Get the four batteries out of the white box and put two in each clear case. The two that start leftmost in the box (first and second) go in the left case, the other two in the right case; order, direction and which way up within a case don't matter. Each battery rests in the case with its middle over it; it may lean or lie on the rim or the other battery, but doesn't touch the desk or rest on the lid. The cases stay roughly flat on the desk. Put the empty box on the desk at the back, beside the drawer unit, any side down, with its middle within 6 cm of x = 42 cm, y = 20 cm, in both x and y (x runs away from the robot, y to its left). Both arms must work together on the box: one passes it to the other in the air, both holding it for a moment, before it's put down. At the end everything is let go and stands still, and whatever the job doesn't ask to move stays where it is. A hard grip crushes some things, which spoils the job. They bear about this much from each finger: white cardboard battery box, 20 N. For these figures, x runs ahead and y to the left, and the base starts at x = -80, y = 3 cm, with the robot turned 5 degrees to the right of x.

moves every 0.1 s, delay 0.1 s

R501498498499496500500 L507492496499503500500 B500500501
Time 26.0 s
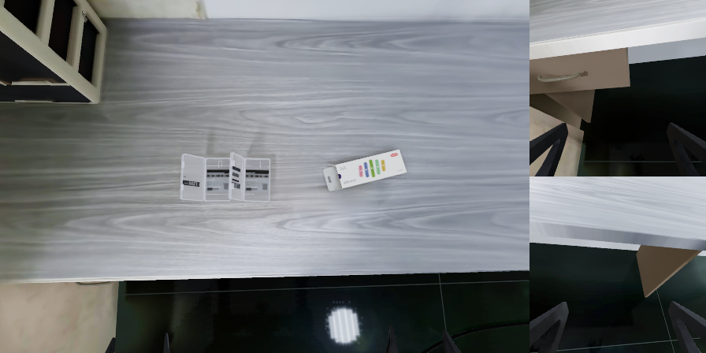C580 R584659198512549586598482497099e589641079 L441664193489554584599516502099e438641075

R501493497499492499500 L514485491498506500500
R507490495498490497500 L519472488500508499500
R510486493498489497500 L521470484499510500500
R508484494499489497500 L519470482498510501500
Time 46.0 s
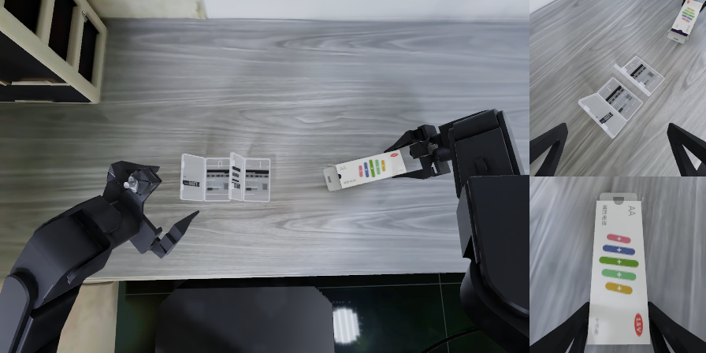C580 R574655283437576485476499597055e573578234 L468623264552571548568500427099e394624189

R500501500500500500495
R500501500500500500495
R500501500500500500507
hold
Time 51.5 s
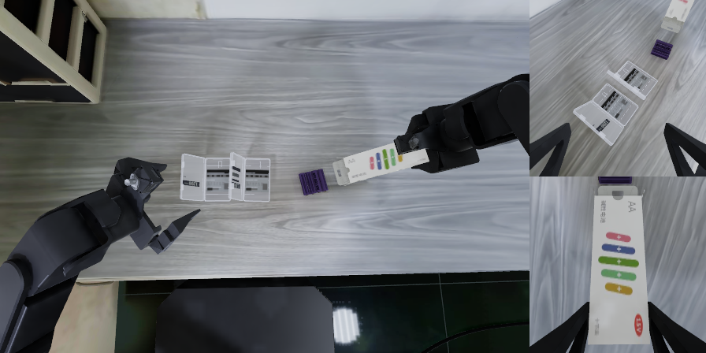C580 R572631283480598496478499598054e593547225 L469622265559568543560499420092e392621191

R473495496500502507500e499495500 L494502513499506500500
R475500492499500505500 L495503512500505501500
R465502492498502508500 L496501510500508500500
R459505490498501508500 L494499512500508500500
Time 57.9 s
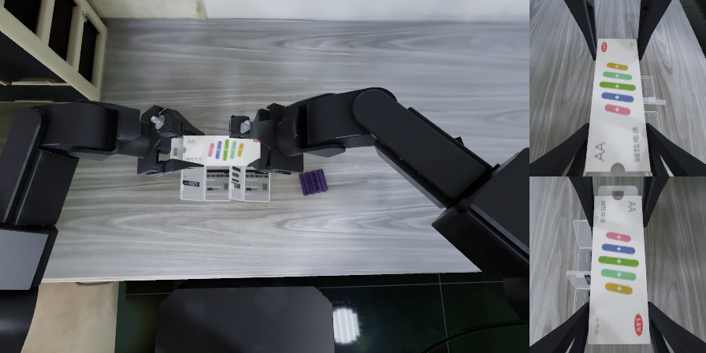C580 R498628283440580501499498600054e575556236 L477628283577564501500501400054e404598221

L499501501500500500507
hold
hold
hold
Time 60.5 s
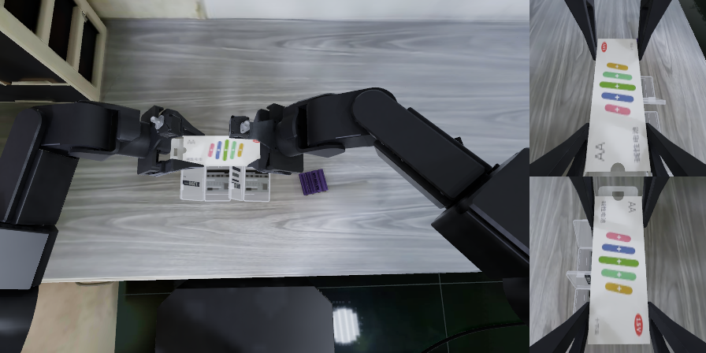C580 R498628283441580501499498600058e574556236 L477628283577564500500501400054e404598221

R500501500500500500515
L502499499
hold
hold
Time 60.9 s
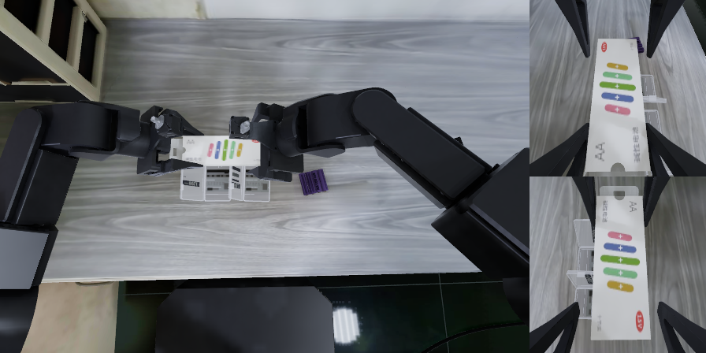C580 R498628283441580501499498600077e574556236 L476628283577564501500500400054e404598221

hold
R505501500 L495500500
R510501500 L489500500
R520502499500500498500 L480502503500496500500
R532504499501500496500 L471503506499493500500
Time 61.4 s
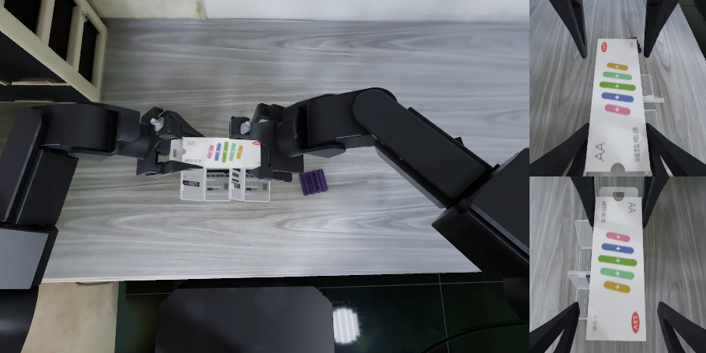C580 R499628282440580500499499600077e575556236 L476628282577564500499501400054e403598221

R539507498501499492500 L465504510500489501500e476498488
R538508495501498489500 L467509512499486501500e477502485
R533510493501497485500 L475511511500484502500
R530512490501496483500 L482512512499482500500
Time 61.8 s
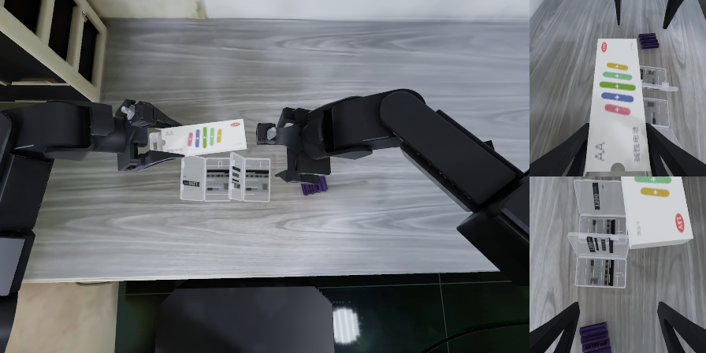C580 R512631281451587500497498600077e580554234 L467628288576564513516501401054e397598217

R528513489501496483500e505497497 L485509511500483499500
R528513488501496483500e506499497 L483508514501482501500
R528513489501496484496 L483506514501481500500
R528515489501495483500 L484507513500482500500
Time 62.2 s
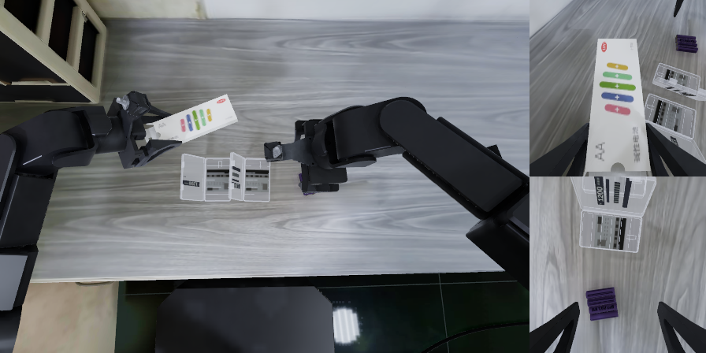C580 R523636278474597499491498600076e581552233 L463632295570563532542500409054e396604212

R525517491501496484500 L484508512500482500500
R521520491501497486500 L485508513500482500500
R515523492500497490500 L489508512500483500500
R509525492499497494500e500519501 L491508513500483500500
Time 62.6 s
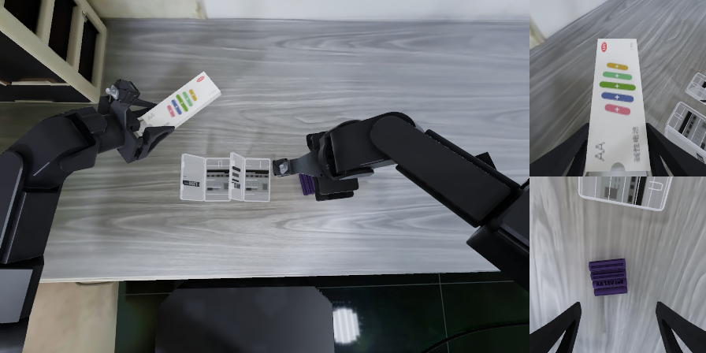C580 R533643276495600501487498599073e580552233 L456634302558564550565500424054e396609208

R504524494499498496500e500521501 L497506512500483499500
R498520496 L499507512500483498500
R500509502 L498507512500484498500
R500502505 L496508512500484499500
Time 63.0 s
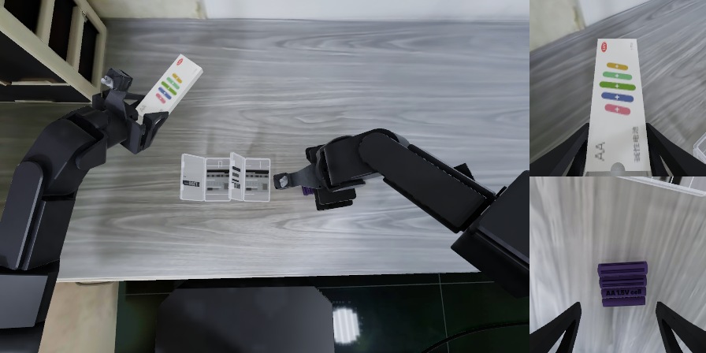C580 R535651272500600499483501599073e580557233 L451637308543564564583500445054e399614207

R500501505 L495508513500483499500
R500501504 L496508513500483498500
R500501504 L496510514500483499500
R500501503 L494512514499483499500
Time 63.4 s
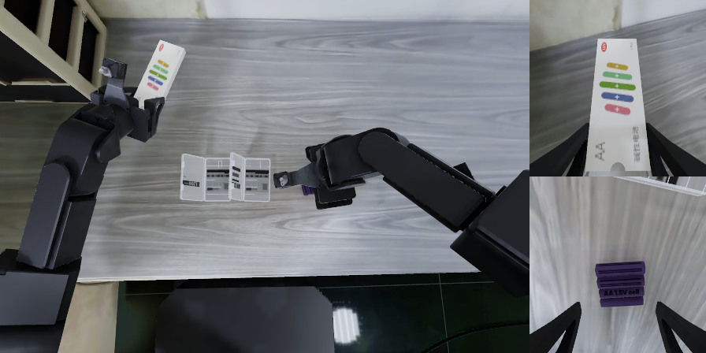C580 R535651273499600500484500599073e580558233 L448638315525563574595500468054e405617208

R500501503 L493516515498484499500
L494517517499487499500
L495520518499491499500
L494518518499495500500
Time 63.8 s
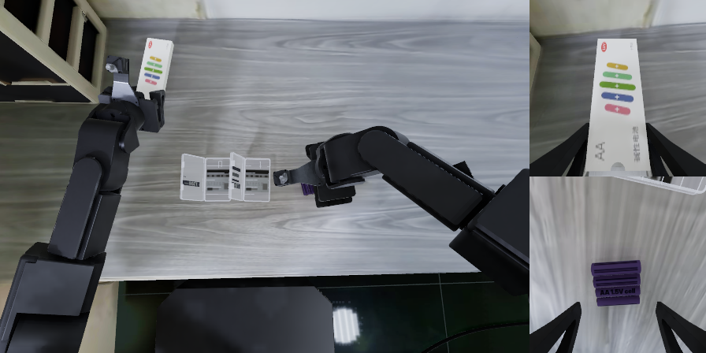C580 R535650274500600500484500599073e580558234 L446644320510563577599499487054e413619210

L493517514498496500500
L494516511498497500500
L497513509
L499510508
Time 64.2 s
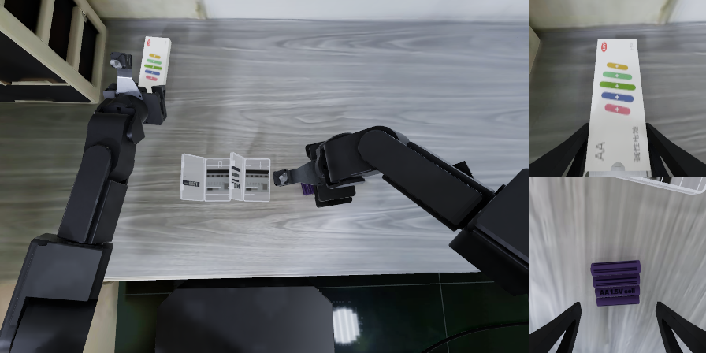C580 R535650274500600501484499599073e580558234 L444650325507564577600499492054e416617214

L498507507
L499506506
L500504505
L500504505
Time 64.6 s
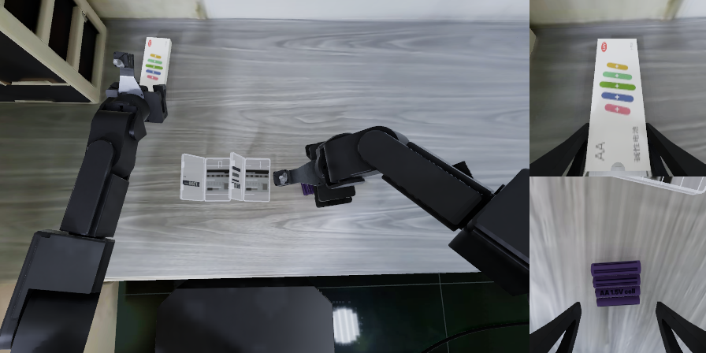C580 R535651274500600500484500599073e580558234 L443653327507564576600499492054e418615216

L500504506
L500504506
L501503504
L502501502
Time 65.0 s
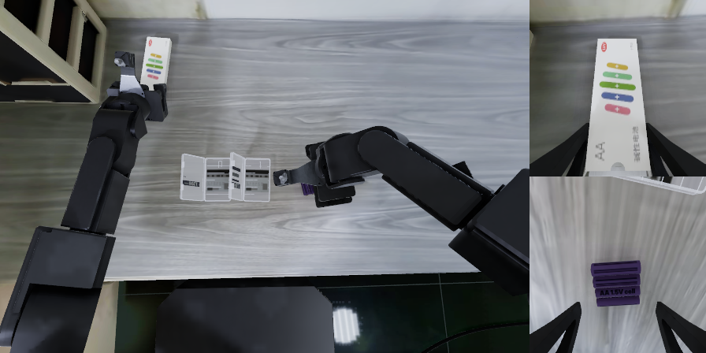C580 R535651274500600500484500599073e580558234 L442655328506564576600499492054e419614217

L502499501
L502499501
L502499502
L502499502
L502499501
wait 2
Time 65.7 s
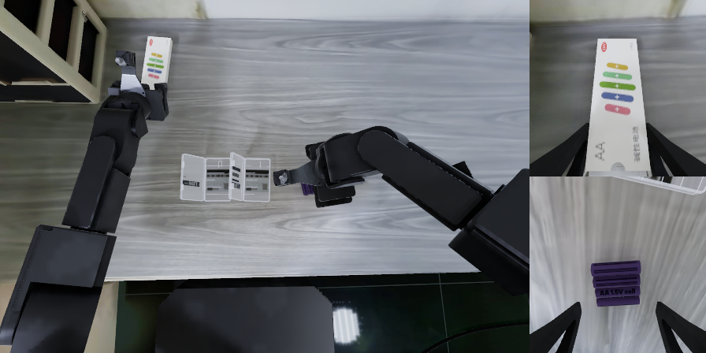C580 R535651274500600500484500599073e580558234 L443655328507564576600499492054e419613218

hold
R500504500 L500500501501500500525
R500507500500498500500 L500500501501500500525
R500506499 L500501500500500500516
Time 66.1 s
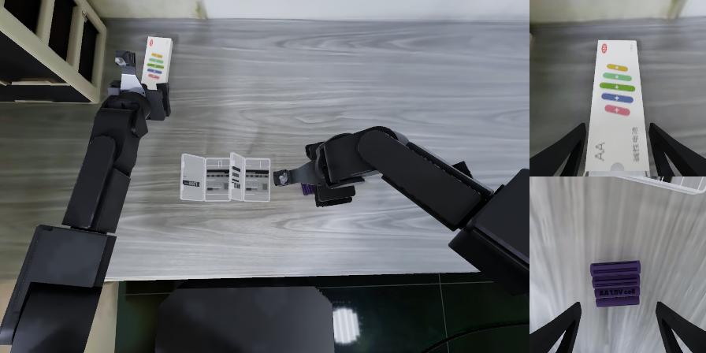C580 R535651274500600501483499599073e580558234 L443655329507564577600499492069e419613218

R500506499
R500506500500498500500
R501509500
R500509499499498500500
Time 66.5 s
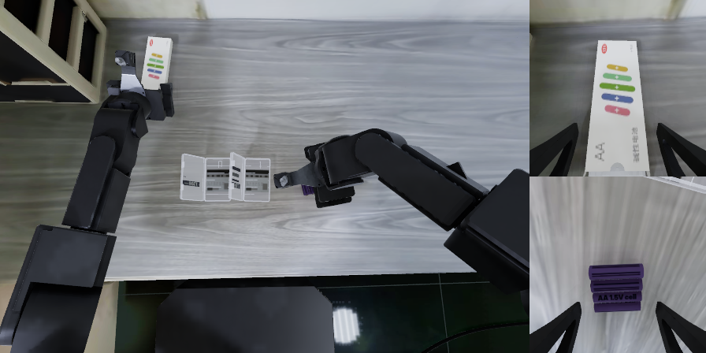C580 R535653274500600501481499598073e579559234 L443655329507564577600499492078e419613218

R500509499499498500500
R500508500500498500500
R501506500
R501503499
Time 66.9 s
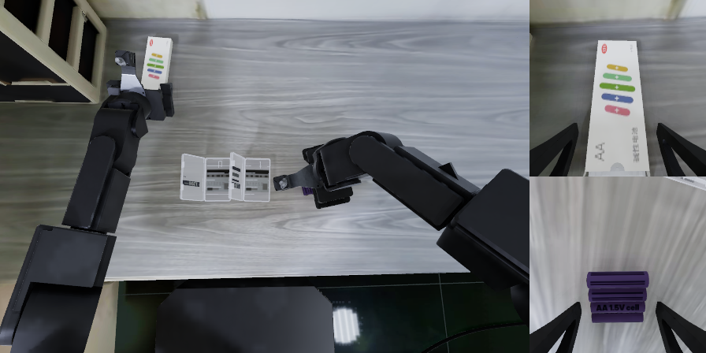C580 R535656274500600501478499598073e578561234 L443655329507564577600499492078e419613218

hold
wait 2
R500500500500500500491
R500500500500500500491
R500501500500500500482
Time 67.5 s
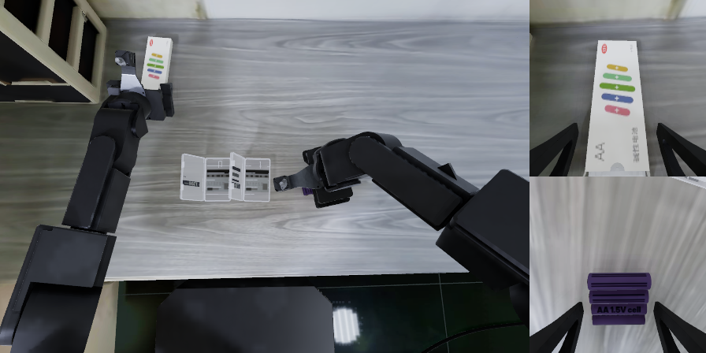C580 R535657273500600500478500597067e578561234 L443655329507564577600499492078e419613218

R500501500500500500482
R500500500500500500483
R500500500500500500493
R500501500500500500493
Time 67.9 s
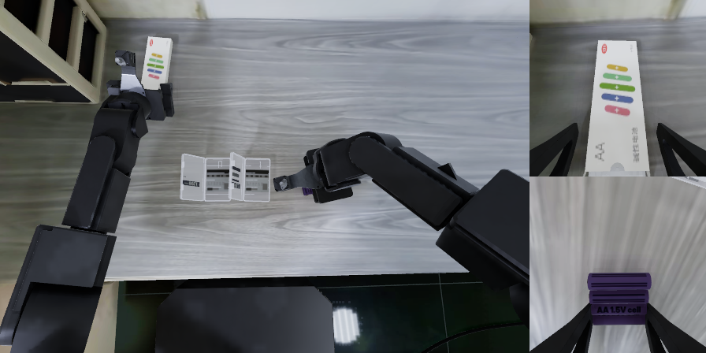C580 R535657273500600500478500597048e578561234 L443655329507564577600499492078e419613218

R500501500500500500493
R500498500 L500497497
R501495500 L500493494
R500488500 L498484486
R499482501 L493482477
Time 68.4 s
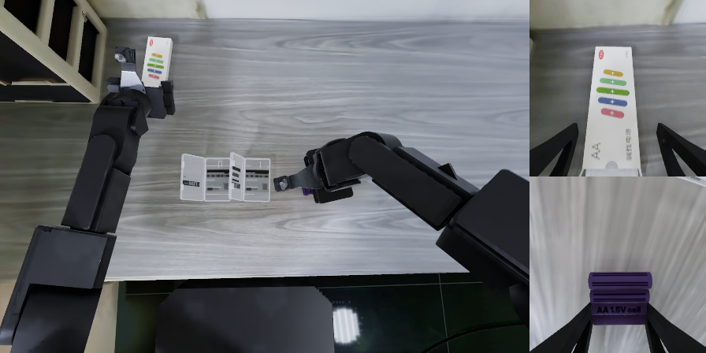C580 R535656273500600500478500598048e578561234 L445651328508564577600498492078e418614217

R493481502501501502490 L485484469
R487484499500503503490 L481483467
R486489497499503503490 L484482471
R477491498500503504504 L486485470
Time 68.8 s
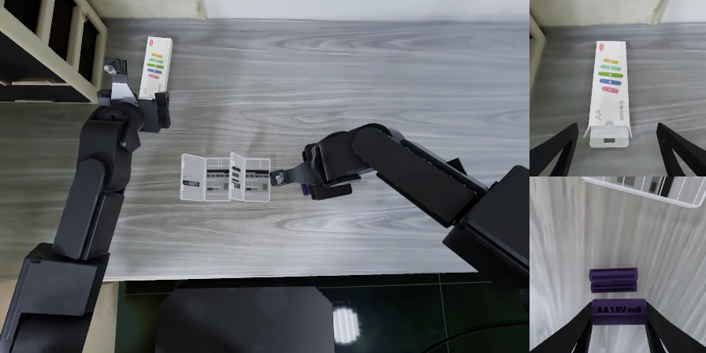C580 R532650274499600500482500598048e578558234 L444644317508565576600497492078e413620208

R468493499500505505500 L484488466
R462494497500503505490 L482491464
R458497495500503506490e489511505 L482492464
R458500494499505506490e489514504 L483489464
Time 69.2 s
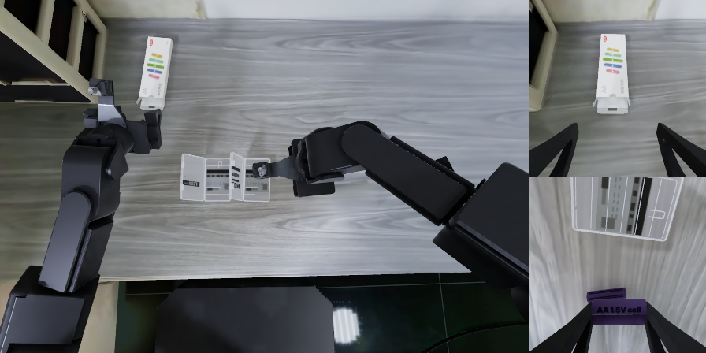C580 R522647275493600501491498600048e575558236 L442639305509564576600497492078e407625199

R457503492498505507504 L483489464
R461507492498503505500 L483490463
R465507494499503505490 L483491462
R471509495499503504490 L483491463
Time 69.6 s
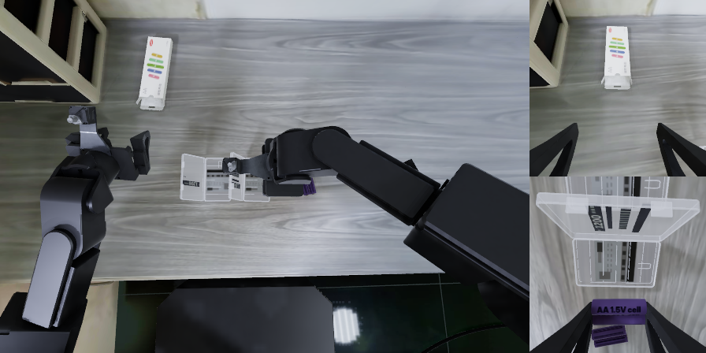C580 R508648275486599502499498600048e570562237 L439635292509564576600496492078e401628190

R480513495498502503490 L484490463
R486513497499502502490 L484490464e486506470
R491513500499503501504 L486491468e487505472
R495508500 L489495477
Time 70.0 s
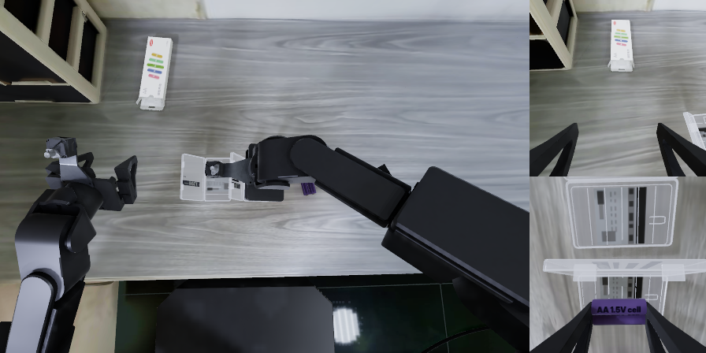C580 R501652273483599501502500600048e566566238 L436631279508564577600497492078e397631180

R497507501500501501490e499510499 L489496481
R498506501e501509499 L488497482
R500507500 L488499482
R501506500 L489500484
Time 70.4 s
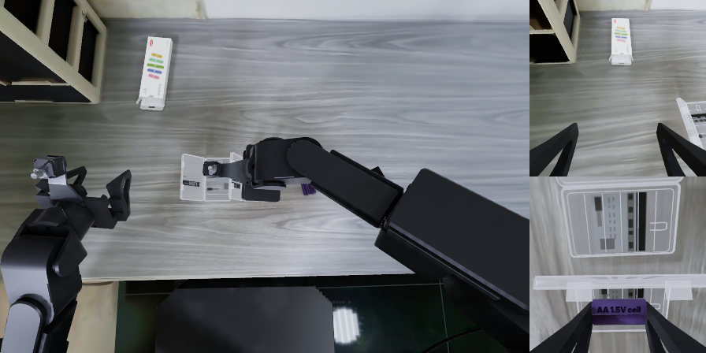C580 R500654273482598501503500600048e565568238 L434629273509563577600497492078e395631175

R501504501 L490500487
R501504501 L491501489
R500504500500500500504 L491500490
R500504500 L490501489
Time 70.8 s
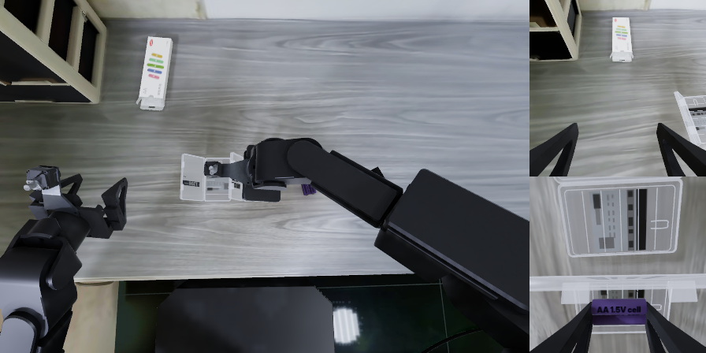C580 R500654273482598501503500600048e565569238 L434627270509563577600497492078e394631172

R500503500500500500490 L490501488
R500503500 L491502490
R499503500 L492502493
R499502500 L492503495
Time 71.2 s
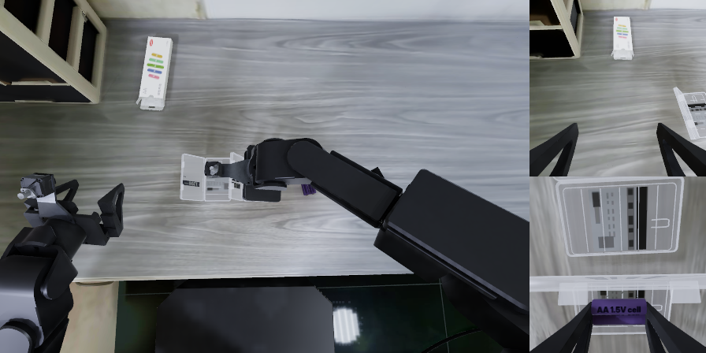C580 R500655273482598501504500600048e565569238 L433627267509563577600497492078e393631171

L492504495
R500501500500500500504 L492504496
R500501500500500500490 L492504496
R500501500500500500493 L494503497
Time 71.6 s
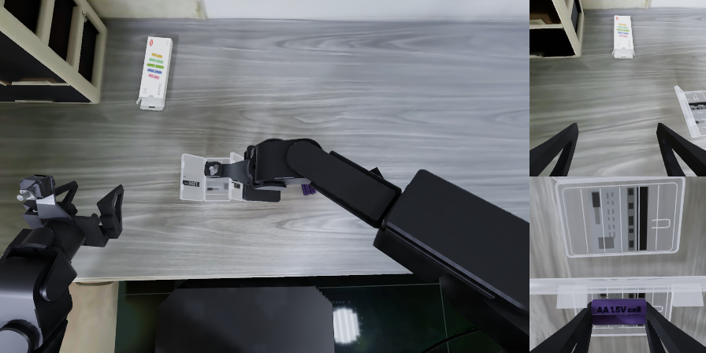C580 R500655273482598501504500600048e565569238 L432627267508563577600497492078e392631170

R500501500500500500493 L497502498
R500501500500500500493
hold
hold
R500501500500500500514
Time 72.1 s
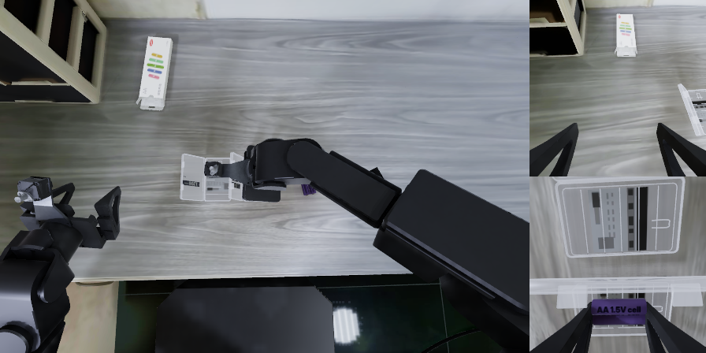C580 R500655273482598501504500600048e565569238 L431627266507563577600498492078e391631169

R500501500500500500514
R500501500500500500511
hold
hold
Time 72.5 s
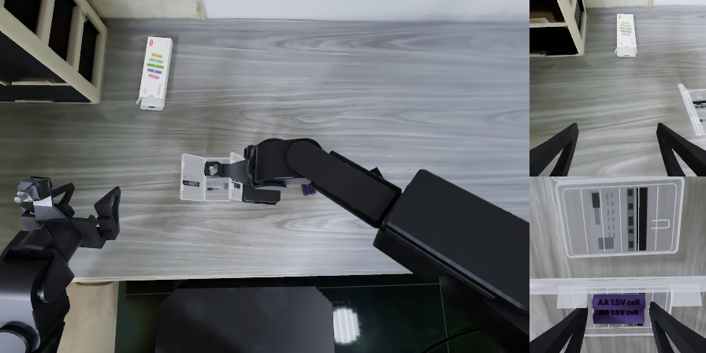C580 R500655273482598501504500600061e565569238 L431627266507563577600498492078e391631169

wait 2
R501496500
R501492500
R508486499500497499506
R515480499500496498506
R528480500501494496508
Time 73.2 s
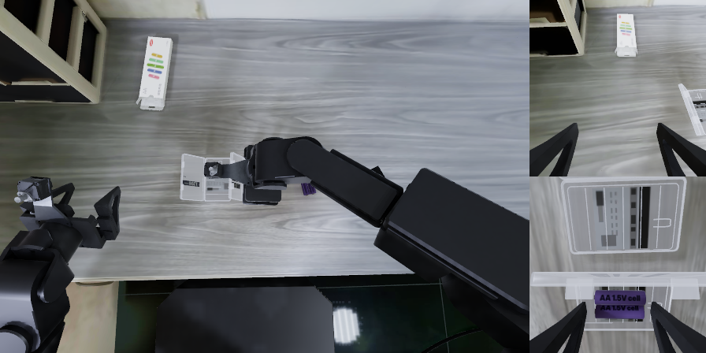C580 R501653273484599500501500600064e566568238 L431627266507563577600498492078e391631169

R539485499501492495505
R532493499501495495500
R531498498500495496500
R529501496500492495500
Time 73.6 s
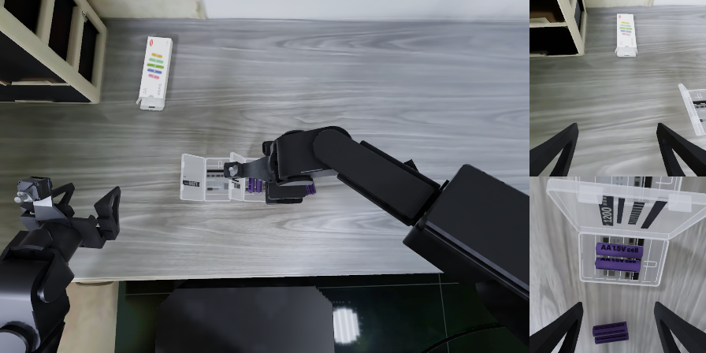C580 R512648273489599500492499600070e572562237 L431627266507563577600498492078e391631169

R532501498501495495500e518499493
R527499499501496497500e517500493
R519500497500497499500
R515504496500497498500
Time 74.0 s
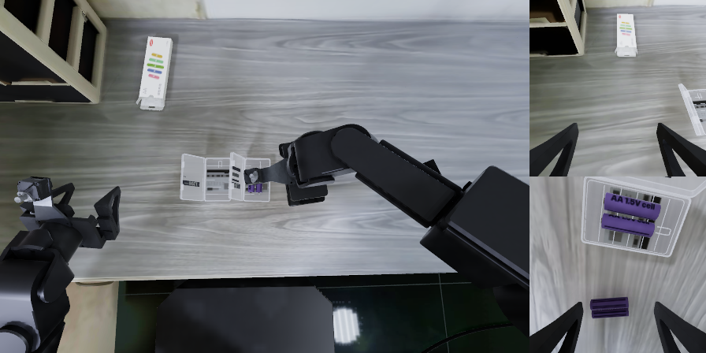C580 R521648274496600501484499599070e576561235 L431627266507563577600498492078e391631169

R514504495499497498500
R513503495
R514504497500499498500
R514503498500499498500
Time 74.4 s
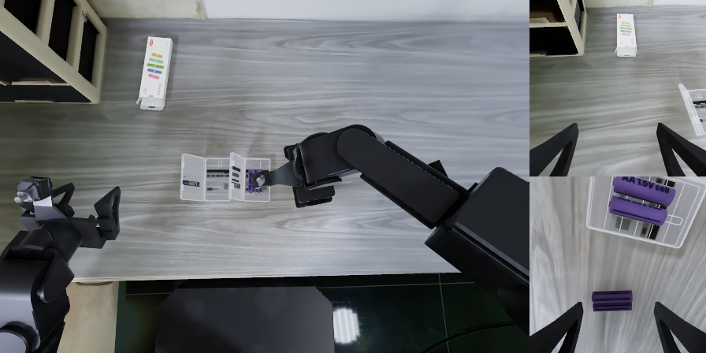C580 R525649273497600501480499598070e577561235 L431627266507563577600498492078e391631169

R512505496499498499500
R512506497
R512506497500500499500
R510505497
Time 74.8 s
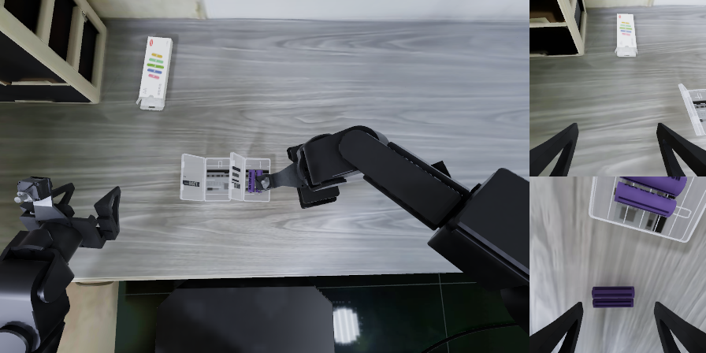C580 R527650273498600501477499597070e578561234 L431627266507563577600498492078e391631169

R508503497
R506503497
R506503497
R506503497
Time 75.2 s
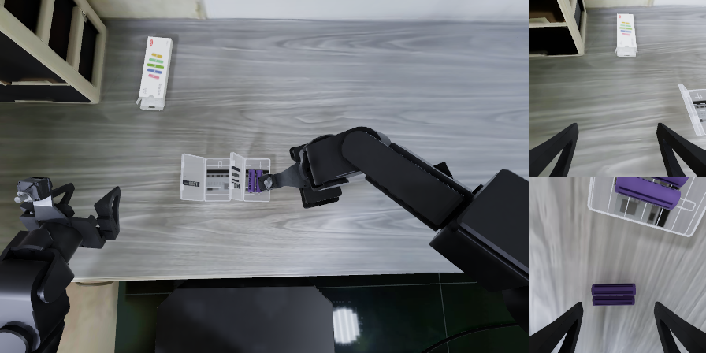C580 R528650273499600501478499597070e578562234 L431627266507563577600498492078e391631169

R505502497
R501502497
R499502498
R499501498
